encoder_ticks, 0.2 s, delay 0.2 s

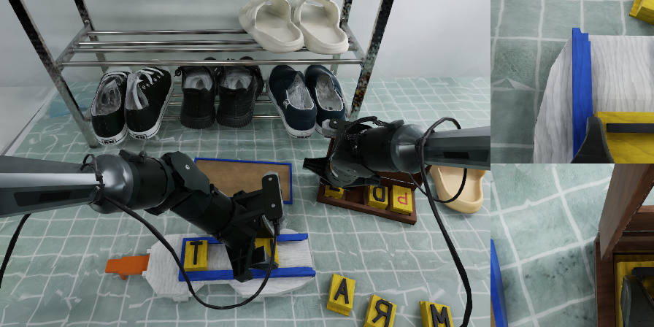R joints 30 113 -70 -41 34 79, 424 -160 37, 48 -16 -86, -32 -95 0, 17. L joints -33 98 -53 -57 37 95, 245 -3 68, 1 -58 -81, -100 -2 0, 48. Camera 2 35 527, 69 0 -72, -1 -100 0
2389,3334,1256,1583,2431,2952,17,1677,3165,1441,1398,2472,3131,48

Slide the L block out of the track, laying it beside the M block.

2389,3334,1256,1583,2431,2952,16,1650,3188,1415,1393,2452,3106,46
